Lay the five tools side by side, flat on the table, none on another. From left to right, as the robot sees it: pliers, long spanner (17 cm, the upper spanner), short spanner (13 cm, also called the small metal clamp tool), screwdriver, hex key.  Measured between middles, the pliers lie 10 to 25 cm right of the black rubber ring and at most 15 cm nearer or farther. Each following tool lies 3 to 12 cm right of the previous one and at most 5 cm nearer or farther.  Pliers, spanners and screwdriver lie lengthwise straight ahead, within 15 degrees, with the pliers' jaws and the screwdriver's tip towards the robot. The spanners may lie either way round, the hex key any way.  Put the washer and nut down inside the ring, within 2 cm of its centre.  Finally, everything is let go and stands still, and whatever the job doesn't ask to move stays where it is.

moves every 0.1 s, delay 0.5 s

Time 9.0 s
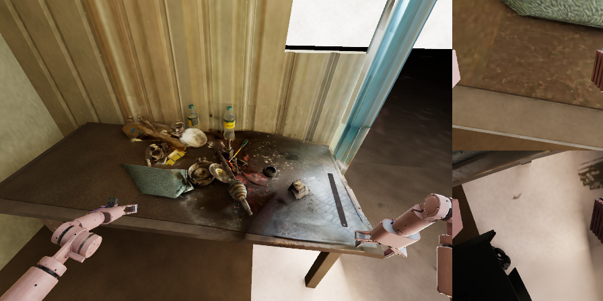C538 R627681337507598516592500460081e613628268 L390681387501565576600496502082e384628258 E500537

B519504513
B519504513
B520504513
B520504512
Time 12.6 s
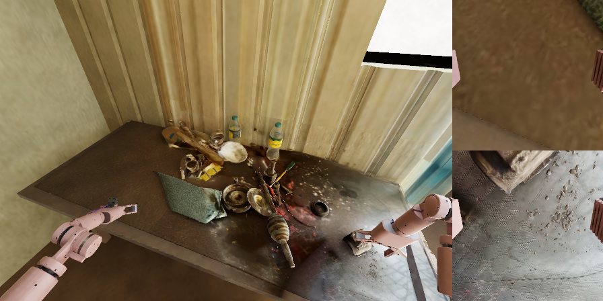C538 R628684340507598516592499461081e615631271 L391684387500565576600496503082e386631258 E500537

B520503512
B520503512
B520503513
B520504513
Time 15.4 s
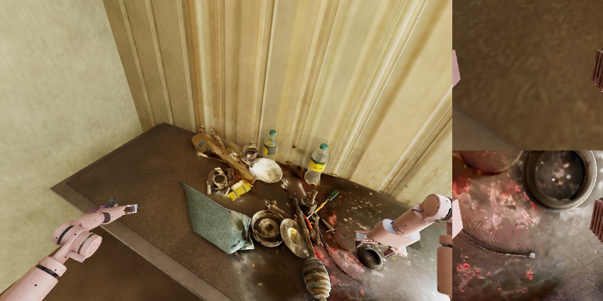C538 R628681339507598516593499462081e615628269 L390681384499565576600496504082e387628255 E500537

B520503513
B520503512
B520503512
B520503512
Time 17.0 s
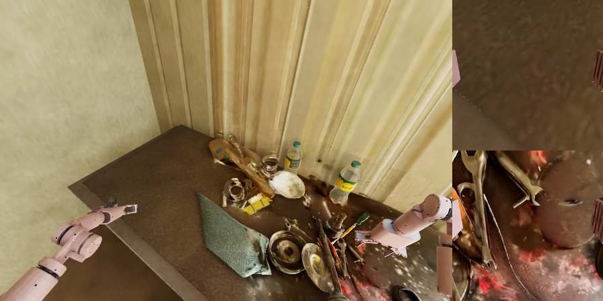C538 R627681338507598516592499461081e613628269 L389681387501565576600496503082e384628258 E500537

hold
hold
hold
E322585
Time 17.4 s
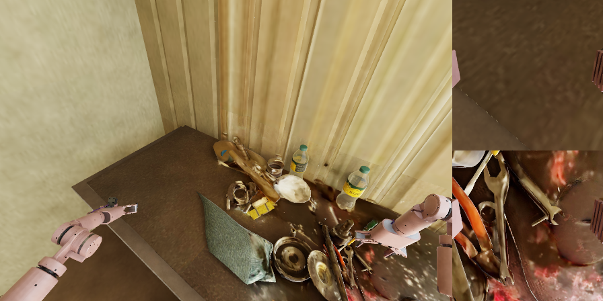C538 R631684338507598516592499460081e617631268 L394684388501565576600496502082e389631259 E500537

E322585
E364543
E434507
E484501
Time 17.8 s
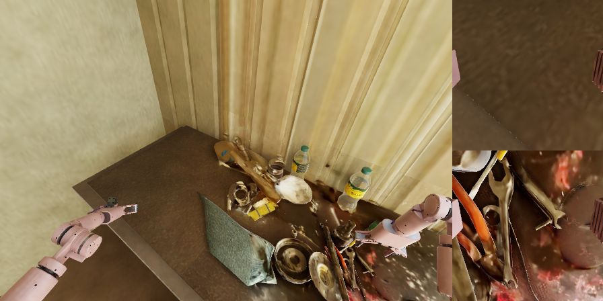C538 R632684337507598516592499460081e618631268 L395684388501565576600496502082e389631259 E488544

hold
hold
R495503493495497499460
R489506485490494498460
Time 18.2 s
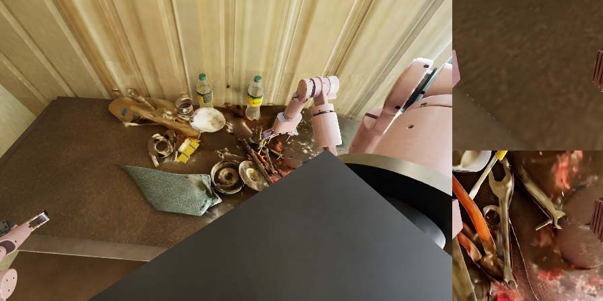C554 R555677389498598517599499516081e580624323 L328677304460565564583496555082e392624192 E467554

R487518484489494497460
R487530485490494497469
R492528490494496499485
R498522496498499500494
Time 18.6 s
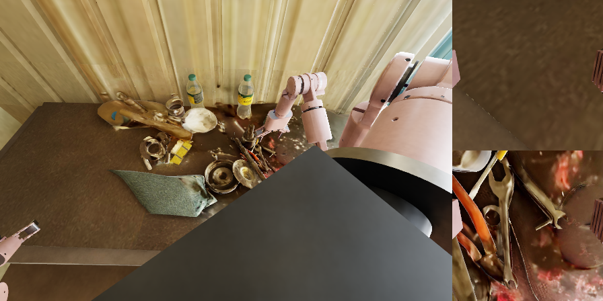C554 R545677391497599514598500522073e574624328 L325677295457565562580496560082e395624186 E465554

R501511499
R500503499
hold
hold
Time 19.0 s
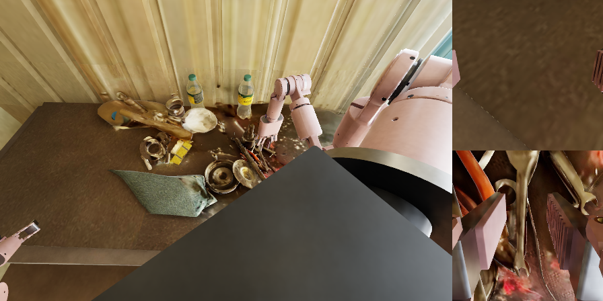C554 R541687386500600501595500530023e571623331 L325676295457565562580496560082e395624186 E465554

R500508499
R500517499
R500516498
R500511498
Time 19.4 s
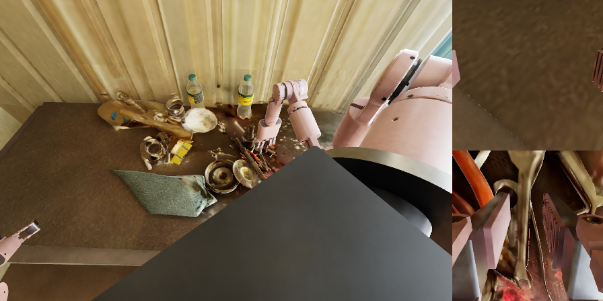C554 R541690385500600501595500530023e571623330 L325676295457565562580496560082e395624186 E465554

R500507499
R500504500
hold
hold
hold
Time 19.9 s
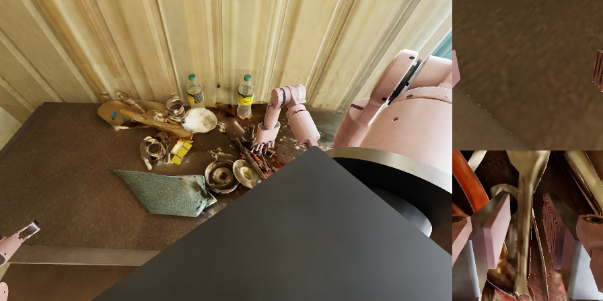C554 R541696385500600501595500530023e571623329 L325676295457565562580496560082e395624186 E465554

hold
R500500500500499500495
R500500500500499500495
R500500500500500500492
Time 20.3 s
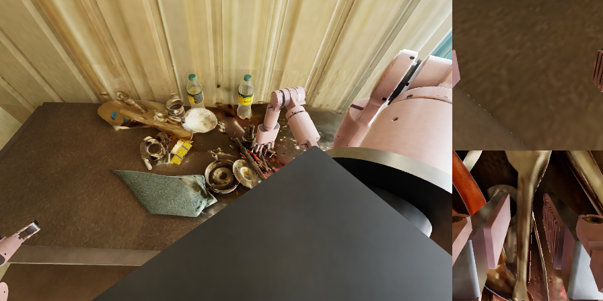C554 R541696385500600501595500530023e571623329 L325676295457565562580496560082e395624186 E465554

R500500500500500500492
R500500500500500500492
R500500500500500500494
R500500500500500500495
R500500500500500500495
R500500500500500500495
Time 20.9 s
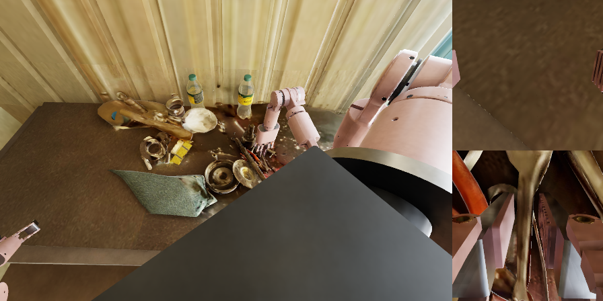C554 R541697385500600501595500531014e571623329 L325676295457565562580496560082e395624186 E465554

R501499497500500500506
R502498494
R504495493
R505492494
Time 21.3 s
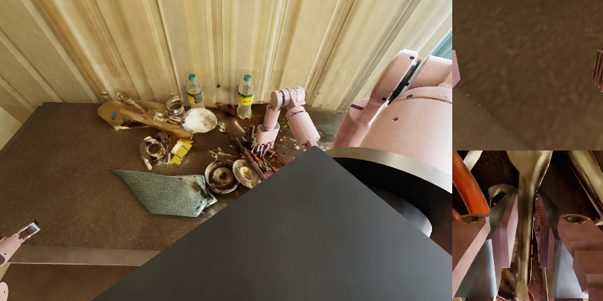C554 R541697385500600501595500531012e571623329 L325676295457565562580496560082e395624186 E465554

R511480499
R517468502
R516470505
R512477504
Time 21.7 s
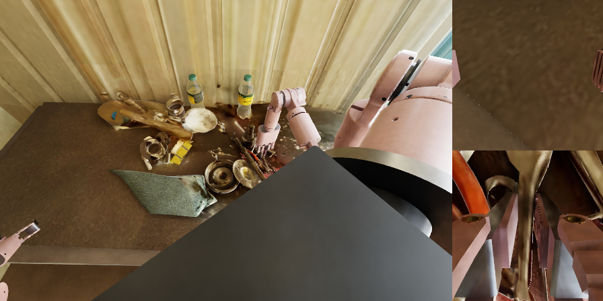C554 R542696383501600500595499531012e573623328 L325676295457565562580496560082e395624186 E465554

R506488502
R502497501
hold
hold
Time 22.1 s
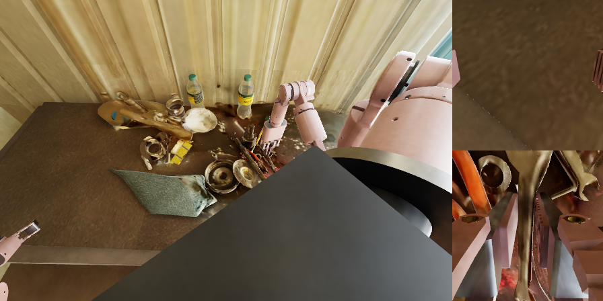C554 R547686382500600500595500530012e575623329 L325676295457565562580496560082e395624186 E465554

R515499503500502500500
R531499506500505500500
R551500509500508499500
R563500510500509499500
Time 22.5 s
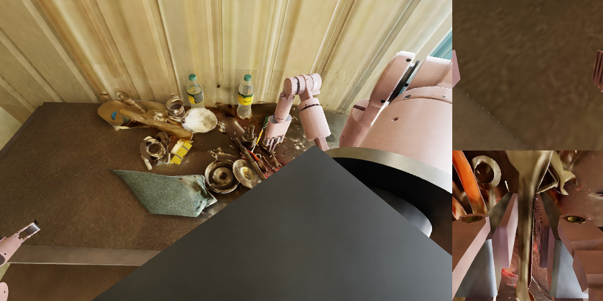C554 R549683383500600500595500530012e578623331 L325676295457565562580496560082e395624186 E465554

R568500511500509500500
R569500511500509500500
R569500511501509499500
R568500511502508499500e547485497
R568501510502507500500e550480497
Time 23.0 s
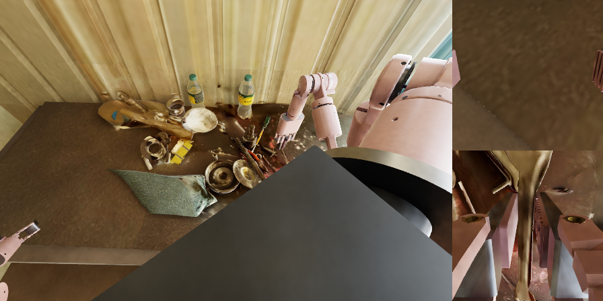C554 R568682387500600500598499521012e587622330 L325676295457565562580496560082e395624186 E465554

R570501509501506500500
R569501509501506500500
R568502510502505499500e537476501
R553515508502504499500e530479500
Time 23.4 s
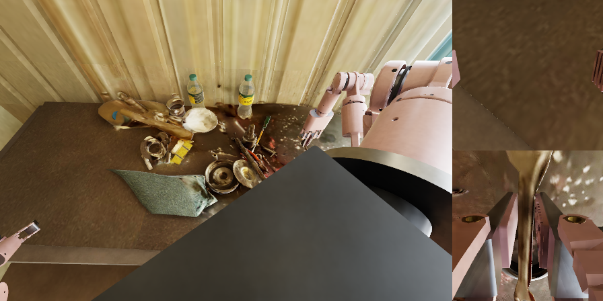C554 R600683392500600503600500508012e604618330 L325676295457565562580496560082e395624186 E465554

R540529504500503499500
R519532501
R505529500e504496501
R499517499e509493499
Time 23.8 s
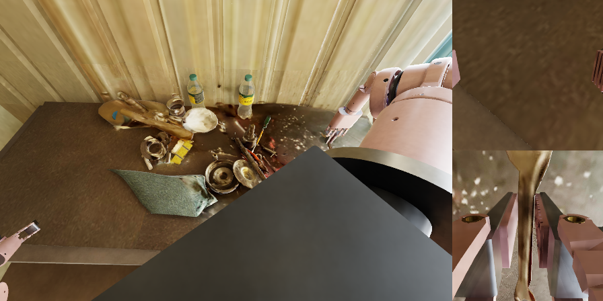C554 R625683397500600505600500501012e616612329 L325676295457565562580496560082e395624187 E465554

R502507497
R501502500
hold
hold
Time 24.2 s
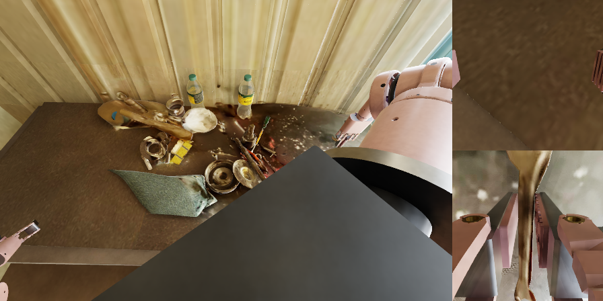C554 R634696399501600506600499498012e622608330 L325677295457565562580496560082e395624186 E465554

hold
R500500500500500500514
R500500500500500500511
R500500500500500500507
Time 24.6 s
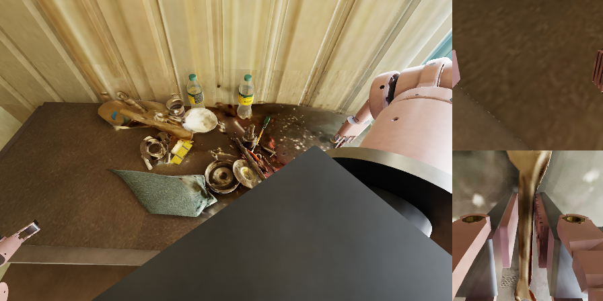C554 R635698397501600505600499498012e624607330 L325677295457565562580496560082e395624186 E465554

hold
hold
hold
R499485500
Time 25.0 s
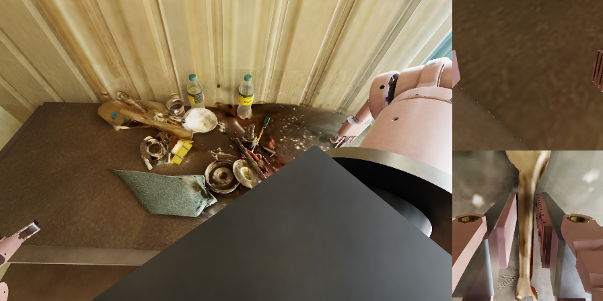C554 R635698397501600505600499498022e624607330 L325677295457565562580496560082e395624186 E465554

R500470500
R483465497
R465464492e518486490
R450479489e513490491
R443495486
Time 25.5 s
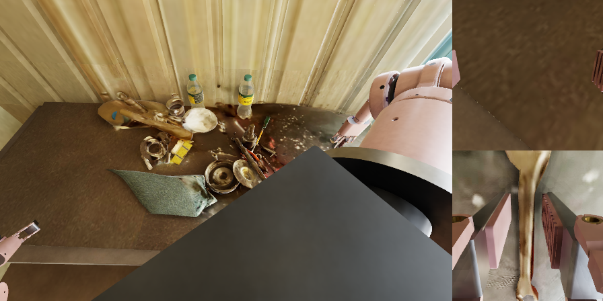C554 R635694397501600505600499498022e625605329 L325677295457565562580496560082e395624186 E465554

R437500486
R436499487500500501500
R435498488500505501500e480513508
R435498489500510500500e474515512
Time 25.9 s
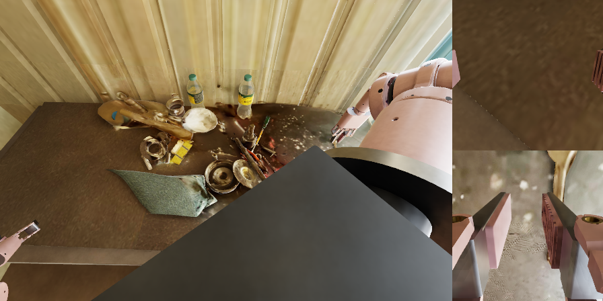C554 R622682395501600505600499497022e628604327 L325677295457565562580496560082e395624186 E465554

R435497490499517500500
R434496492499524502500
R439496495499528502500
R444496496499530502500
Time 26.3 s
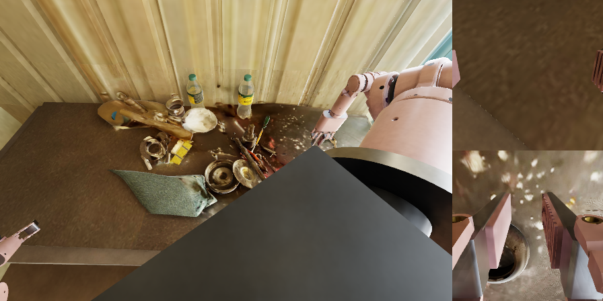C554 R595682389501600505600499493022e621609328 L325677295457565562580496560082e395624186 E465554

R450506496499528502500
R455517496498526501500
R474524497498514501500
R490526498499503501500
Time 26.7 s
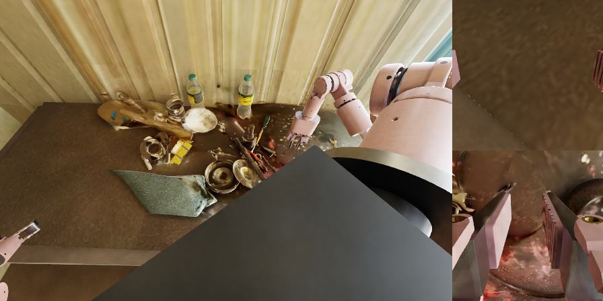C554 R569681385502600502591499459022e604616333 L325677295457565562580496560082e395624186 E465554

R500516498
R499504498
hold
hold
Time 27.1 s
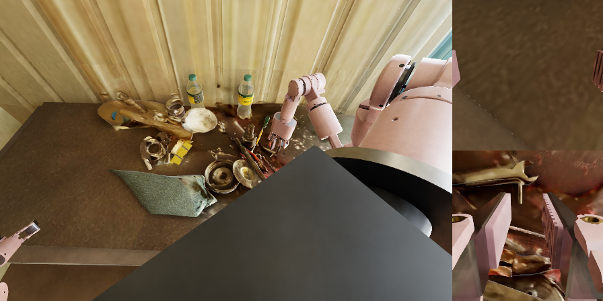C554 R551687384500600500572500431022e588621333 L324677294457565562580496560082e395624186 E465554

R501509500
R502517500501499500500
R502515498
R501511498
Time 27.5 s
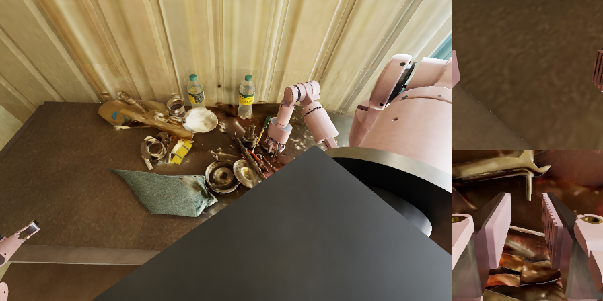C554 R552691383501600499571499430022e586622331 L325677295457565562580496560082e395624186 E465554

R500507500
R500504500
hold
hold
hold
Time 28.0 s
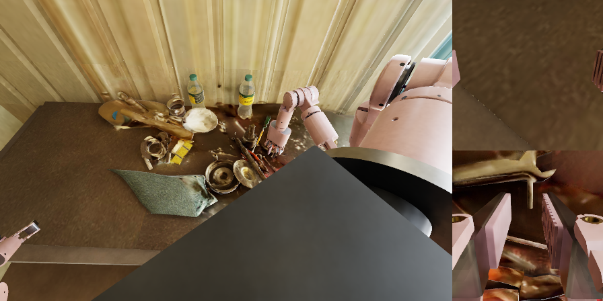C554 R552697384500600501572500431022e586623329 L325677295457565562580496560082e395624186 E465554

hold
R500500500500500500495
R500500500500500500495
R500500500500500500495
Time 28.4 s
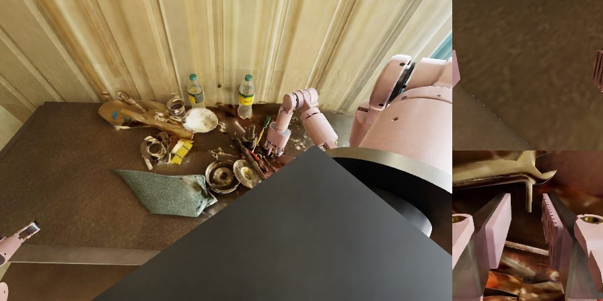C554 R552698384500600501572500431022e586623329 L325677295457565562580496560082e395624186 E465554

R500500500500500500495
R500500500500500500495
R500500500500500500495
R500500500500500500495
R500500500500500500495
R500500500500500500495
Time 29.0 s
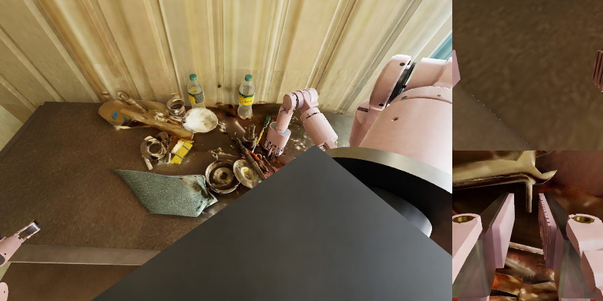C554 R552698384500600501572500431015e586623329 L325677295457565562580496560082e395624186 E465554

R500500500500500500495
hold
hold
hold
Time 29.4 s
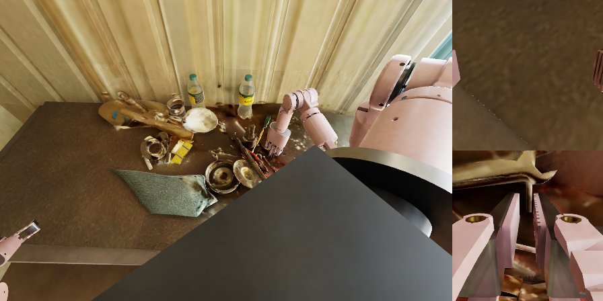C554 R552698384500600501572500431007e586623329 L325677295457565562580496560082e395624186 E465554

hold
R500494499500500500508
R500488498
R501479498
R502472498
R503476500
R502483500
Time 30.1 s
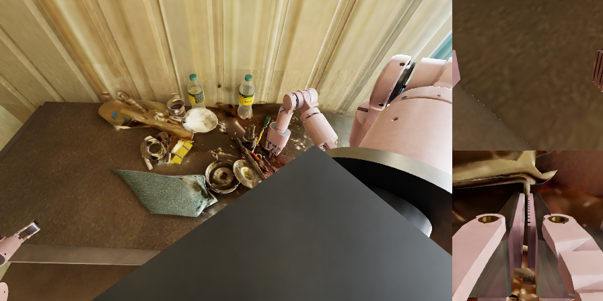C554 R553698383501600500572499431002e586623329 L325677295457565562580496560082e395624186 E465554

R501491500
R500497501
hold
hold
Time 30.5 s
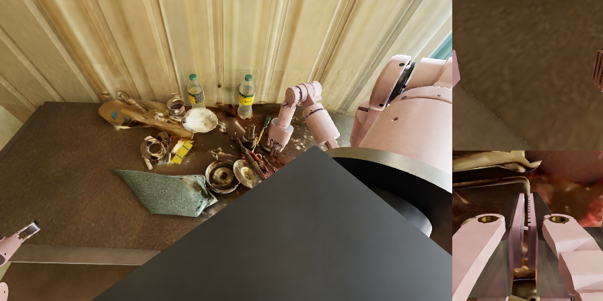C554 R553688382501600500572499431003e587622330 L325677295457565562580496560082e395624186 E465554

R516500501
R531499502500501500500
R551498503500503500500
R563498505500503500500
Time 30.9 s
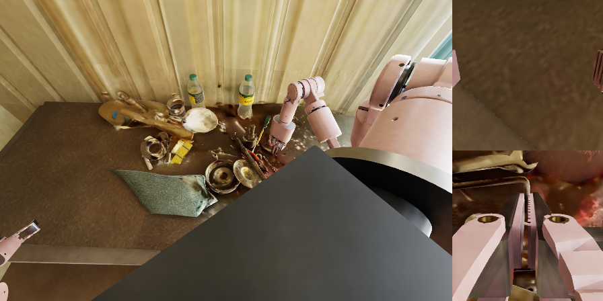C554 R553686381501600500572499431003e589622330 L325677295457565562580496560082e395624186 E465554

R568498504500505499500
R568498502500506499500
R568498501500507500500
R569499500499509500500
R569499499499510499500
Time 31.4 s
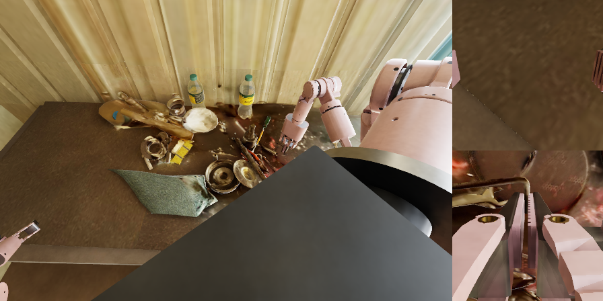C554 R576685384500600501569500428003e601619327 L325677295457565562580496560082e395624186 E465554

R568499499500511499500e538477491
R567500498500511500500e539473492
R570499497499510499500
R568499497500511500500
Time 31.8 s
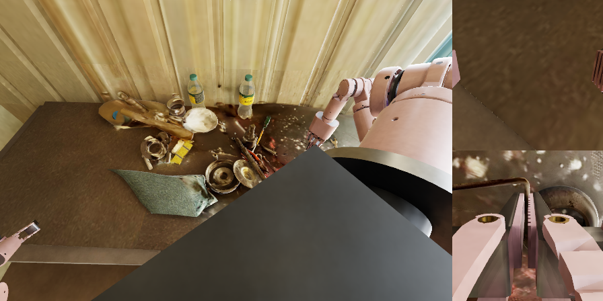C554 R601684384500600500562500422003e614615323 L325677295457565562580496560082e395624186 E465554

R567499499500511500500
R567500498500511500500e527470507
R567500498500511499500
R553514497499508499500
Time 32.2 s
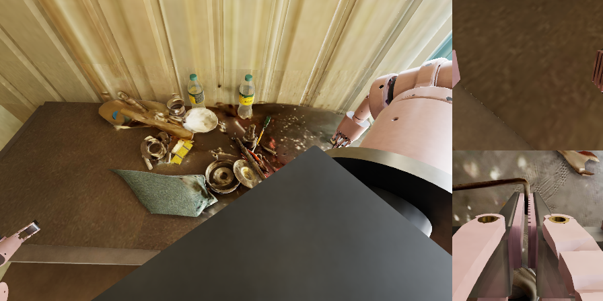C554 R630684384501600500550499413003e627606320 L325677295457565562580496560082e395624186 E465554

R537528499499506500500
R517531500500504500500e498496518
R503528501e498497512
R501517498
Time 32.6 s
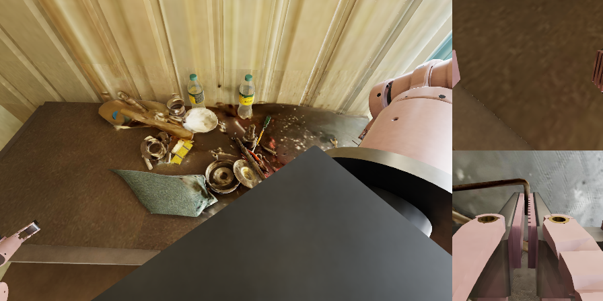C554 R659685383501600500535500406003e635598323 L325677295457565562580496560082e395624186 E465554

R500507499
R500502500
hold
hold
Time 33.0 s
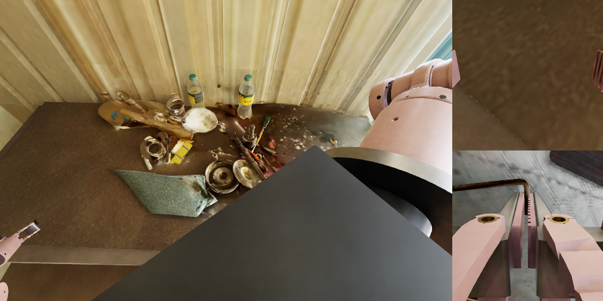C554 R668696383501600500530500405003e635595329 L325677295457565562580496560082e395624186 E465554

hold
R500500500500499500538
R500500500500500500538
R500500500500500500528
